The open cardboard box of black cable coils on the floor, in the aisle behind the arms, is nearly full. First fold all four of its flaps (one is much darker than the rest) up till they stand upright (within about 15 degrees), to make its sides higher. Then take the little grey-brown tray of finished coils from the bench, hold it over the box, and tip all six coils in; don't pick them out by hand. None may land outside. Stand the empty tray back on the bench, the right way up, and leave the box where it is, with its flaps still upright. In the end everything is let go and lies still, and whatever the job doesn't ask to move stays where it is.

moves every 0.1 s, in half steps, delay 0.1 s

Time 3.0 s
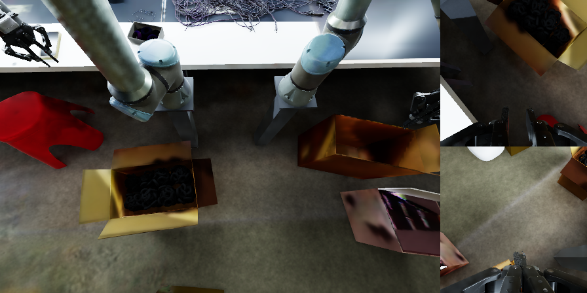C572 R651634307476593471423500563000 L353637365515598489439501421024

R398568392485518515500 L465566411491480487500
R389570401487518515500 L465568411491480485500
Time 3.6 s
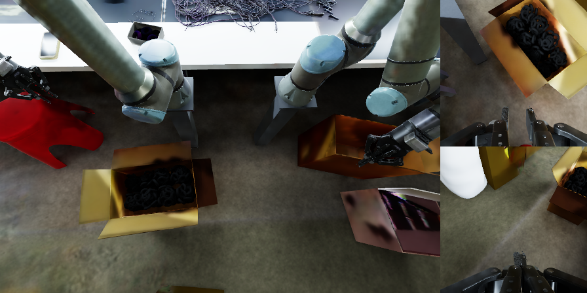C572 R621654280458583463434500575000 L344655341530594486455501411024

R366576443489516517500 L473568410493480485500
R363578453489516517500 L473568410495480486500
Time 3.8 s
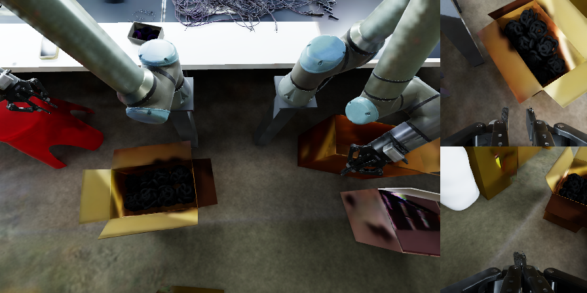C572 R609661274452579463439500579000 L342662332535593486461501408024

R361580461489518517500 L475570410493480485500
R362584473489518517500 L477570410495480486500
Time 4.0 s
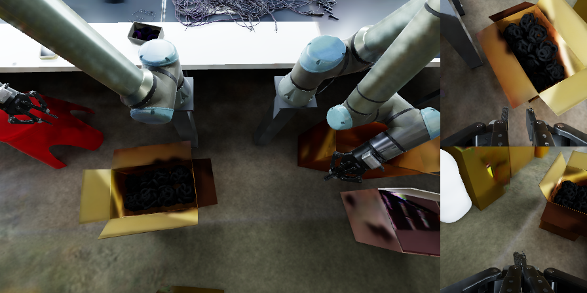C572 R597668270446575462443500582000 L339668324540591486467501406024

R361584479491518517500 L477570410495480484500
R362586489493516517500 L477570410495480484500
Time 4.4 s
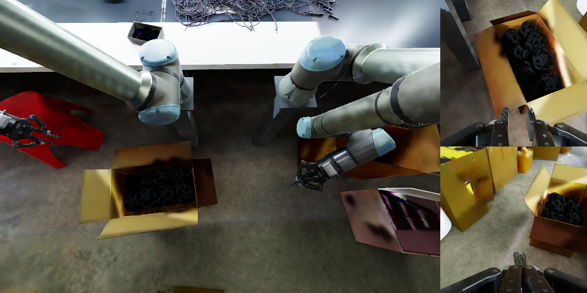C572 R571683266434566464452500588000 L335681308551585489479500402024

R365596512498518506500 L479572412499480488500
R372600518500516502500 L477572412499480490500
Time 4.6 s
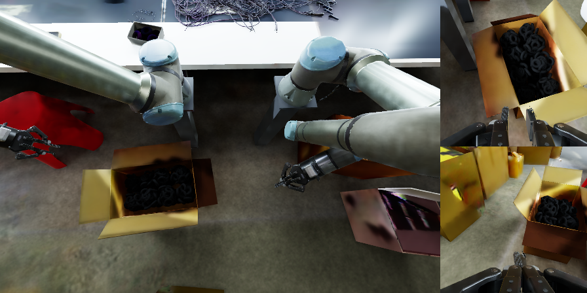C572 R559691267430563467458500591000 L333687299555583492485500401024

R376602524500516502500 L477574412498480494500
R381608529500518500500 L477574412498480496500
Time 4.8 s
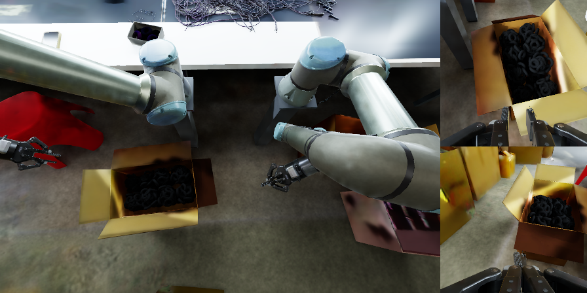C572 R547701268428563471463500593000 L330694291558581496492500400024

R383612533500518500500 L477574414500480498500
R393618536500518500500 L474574416500480500500
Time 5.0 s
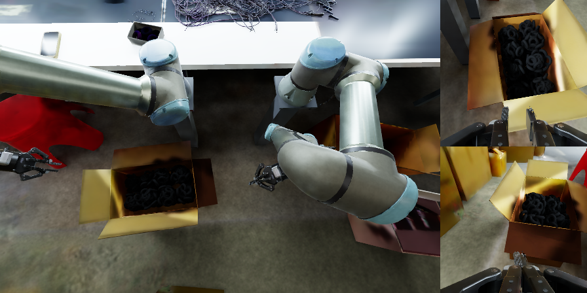C572 R536710271426563475468500595000 L328701283559581499498500400024

R399624538500516500500 L472576416500480500500
R417628536500516500500 L476568426500482500500
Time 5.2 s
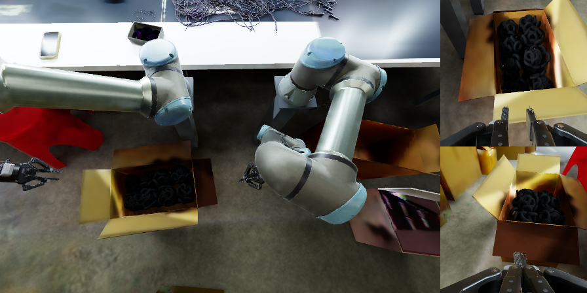C572 R526721274425563479473500596000 L326707276559581503504500400024

R429628533500516500500 L479558436500484500500
R454600523500512500500 L487540457500488500500
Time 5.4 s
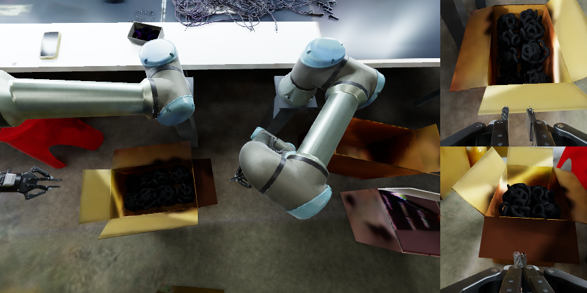C572 R518733277424563483478500598000 L323713269559581506510500400024

R469574516500508500500 L490530469500492500500
R487534507 L495516486
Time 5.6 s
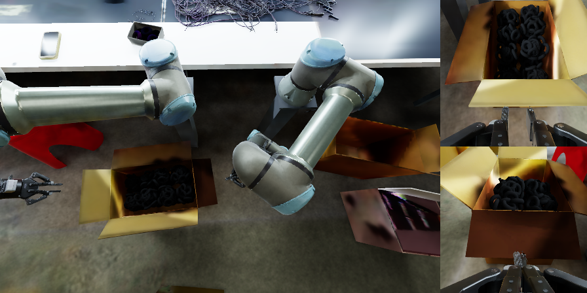C572 R514742279423563486482500598000 L322717265558581508513500401024

R496516504 L498508494
hold
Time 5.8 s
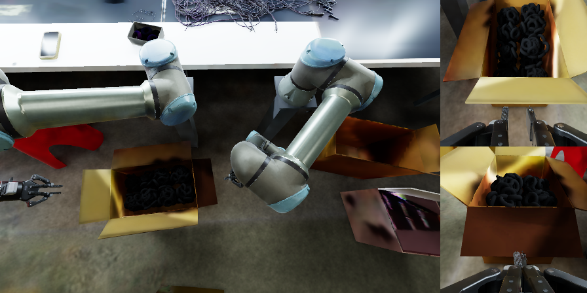C572 R513745280423563487483500599000 L322718264558581508514500401024

hold
R496518500500500504500 L498522500
R492536497499500508500 L498542502
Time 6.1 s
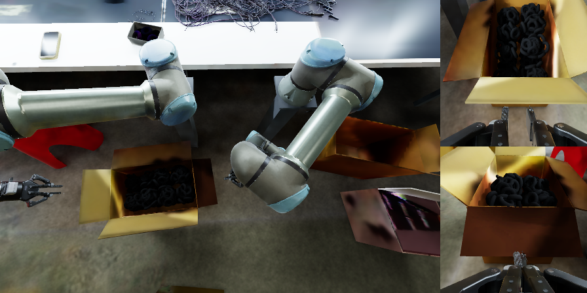C572 R513745280423562487483500599000 L322718264558581508514500401024

R482576497496500520500 L500582502
R474602494496500528500 L502604504
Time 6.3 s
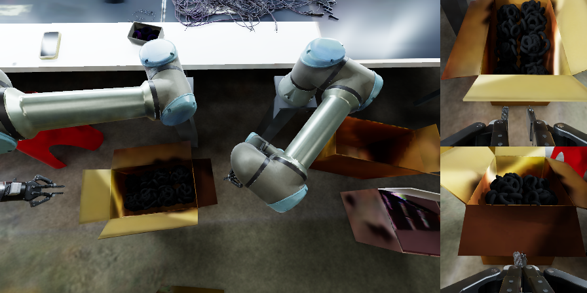C572 R512749280421560486483500599000 L322723264558581509514500401024

R466616495496502526500 L518612505
R464606495499502518500 L533600509
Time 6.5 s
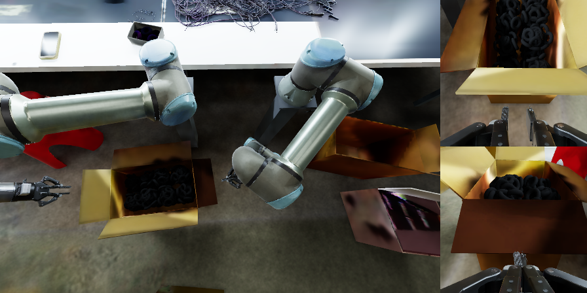C572 R509759279416552486483500599000 L322733264558581509514500401024

R454590494499500508500 L555568510
R448578494 L567546509
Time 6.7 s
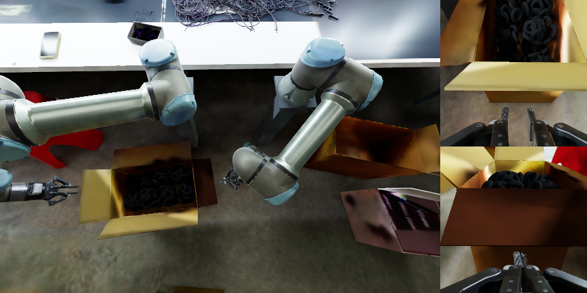C572 R505769278413547486484500599000 L325742265558581509514500401024

R436548491 L571490510
R431526489 L566450507500500498500
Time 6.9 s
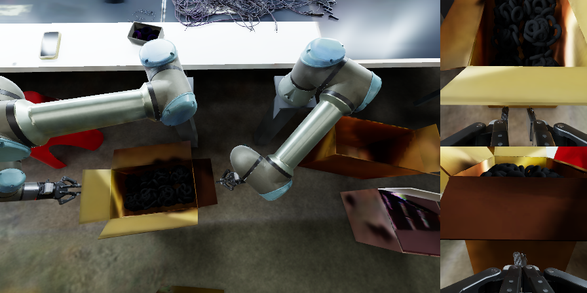C572 R500775278413547485483500599000 L332745266558581509515500401024

R452474492 L570430507
R478436496 L578440508500500496500
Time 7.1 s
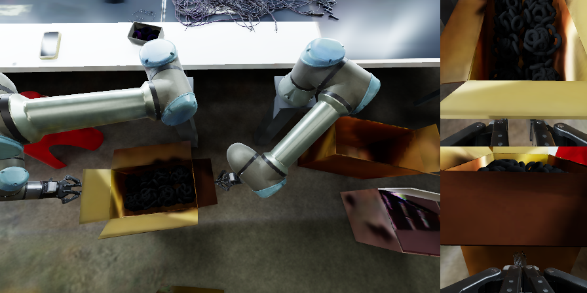C572 R494777277413547486483500599000 L339740267559580509515500401024

R510408501500500496500 L573458510
R518408501500500494500 L564470507500500496500
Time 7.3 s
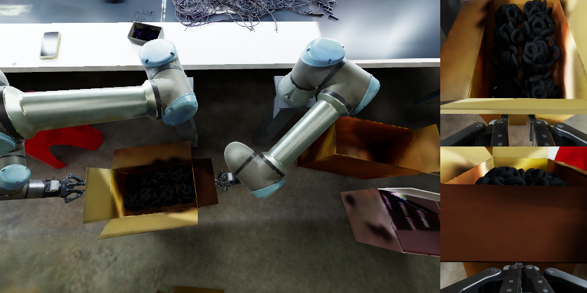C572 R494770277413548486483499599000 L346735268560580509515500401024

R514404499501500488500 L552486506
R504406498501500484500 L544492503
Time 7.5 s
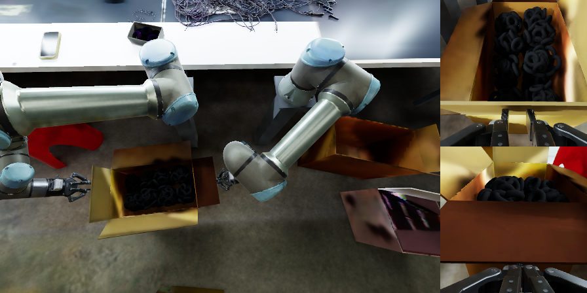C572 R495762277415550486483499599000 L352733269561579509515500401024

R486408495502500476500 L505496514
R474412494504502474500 L470496524
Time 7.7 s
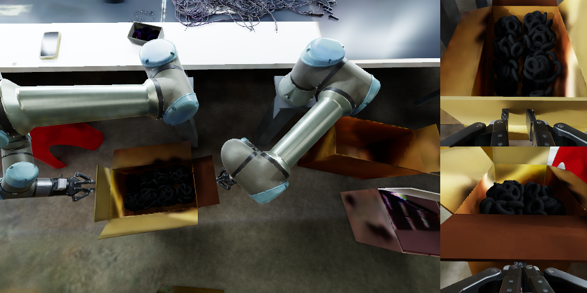C572 R496754277418555486483500599000 L355733269561579509515500401024

R455418490504502474500 L429508559
R445424490504500476500 L415522588500500498500
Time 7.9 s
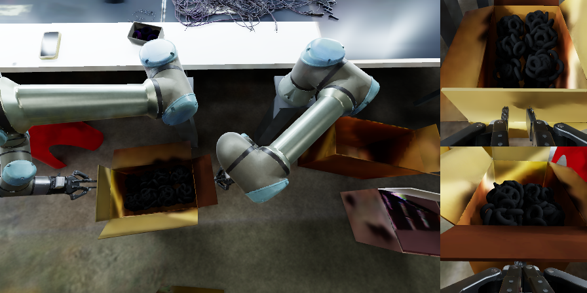C572 R493746277423562487484500599000 L351732272561579509515500401024

R433440489502500480500 L434550623500502496500
R431452489501500486500 L467568638500502494500
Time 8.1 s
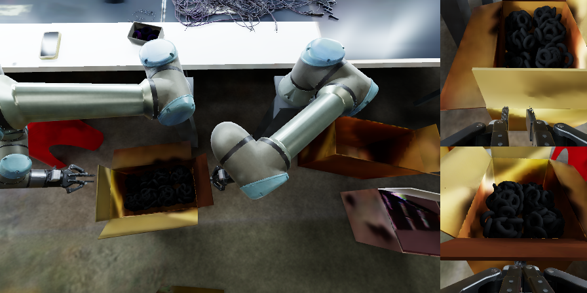C572 R488739276428568488484500599000 L344735281561578509514500401024

R437470489501500492500 L495584648501502492500
R447480490 L495582648501500492500
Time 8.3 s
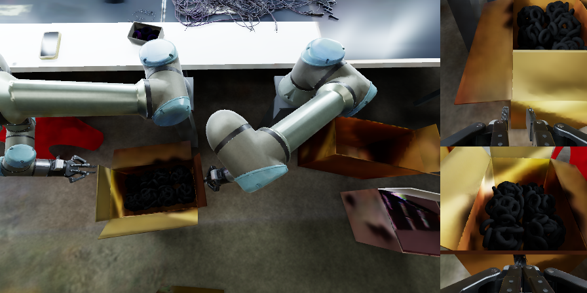C572 R482736275431571489484500599000 L341741294563577509514500401024

R454490492 L500586634500500494500
R458492493 L503588619500500494500
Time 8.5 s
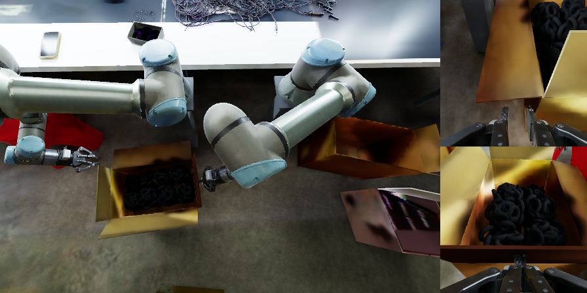C572 R477734274432572489483500599000 L341749307565576509514500401024

R489494487 L521598568
R520494477 L532602529
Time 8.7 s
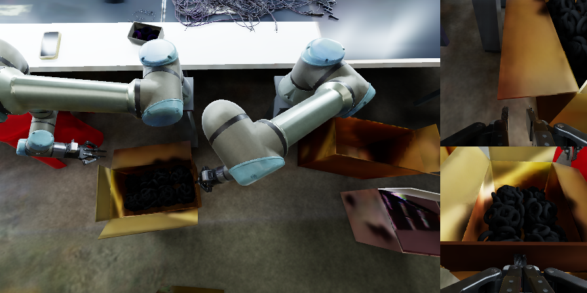C572 R474734273432572489483500599000 L341757317566574509513500401024

R560492450 L552586498
R581492432 L563566495
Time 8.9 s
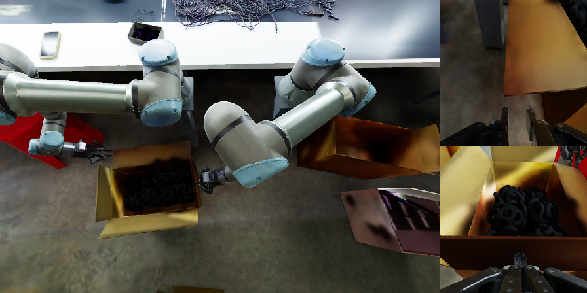C572 R477733271432572489484500599000 L345766319567574509513500401024

R567492391500506500500 L563518495
R538496369500508500500 L556486496
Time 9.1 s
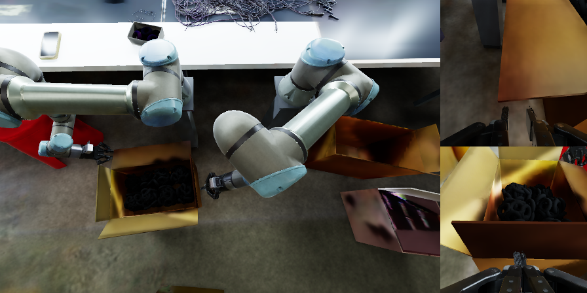C572 R485733264432572489484500599000 L351772318567574509514500401024

R512494346500510502500 L530434498
R510496350500510500500 L508410501
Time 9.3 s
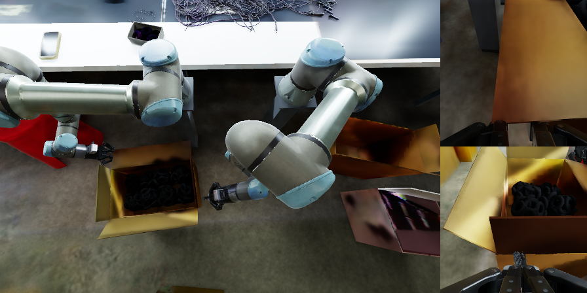C572 R487733251431572491487500599000 L356769318567574509514500401024

R505500352500510500500 L496392502
R503502358498510500500 L498394500
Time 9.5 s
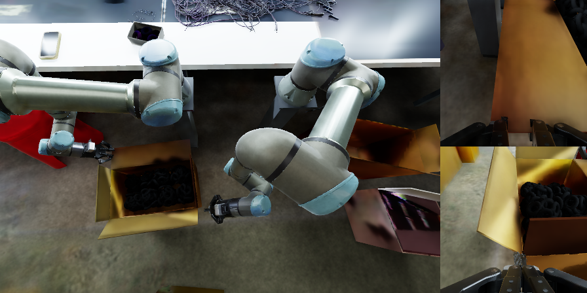C572 R488733238431572494490499600000 L356761318567574509514500401024

R482532400498506502500 L498394496
R462560445 L499394492
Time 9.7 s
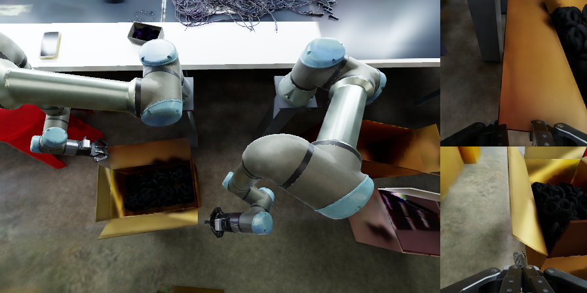C572 R488733225431572495493500600000 L356751318567574509514500401024

R443568484 L503408464
R438554491 L507422438
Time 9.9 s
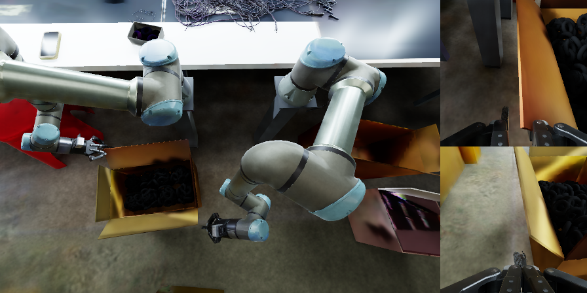C572 R484739221430572495494500600000 L356742317567574509513500401024

R443518514 L508450426
R452490530 L507468434
